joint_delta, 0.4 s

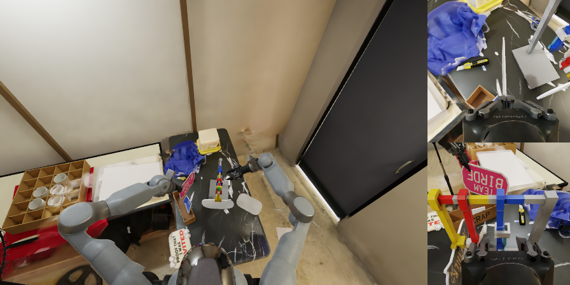R joints 12 56 -56 48 46 -5 -72, 637 -117 285, 5 77 -64, 100 -7 -1, 50. L joints -50 -36 101 -105 -125 37 -22, 548 178 288, 41 -24 -88, -44 -90 4, 3. Camera -47 -12 1398, 66 -1 -75, -1 -100 1

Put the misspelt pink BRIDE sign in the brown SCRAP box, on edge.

R501502496496505503500501 L467480521418294354275497
